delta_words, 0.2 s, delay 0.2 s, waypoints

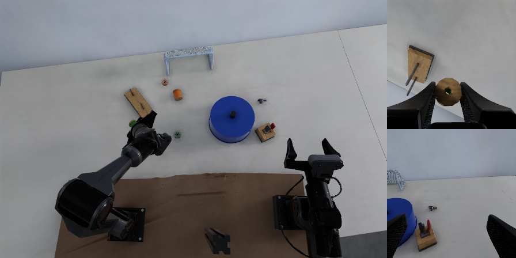R 341 779 221, 1 27 96, 100 1 -1, 100. L -211 898 316, -35 81 48, -58 22 -78, 31. Camera 991, -1 95 33, 100 1 0

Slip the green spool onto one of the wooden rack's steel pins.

R right 0 L right 3 up 29 away 22 ccw 12 tipright 17 close 10
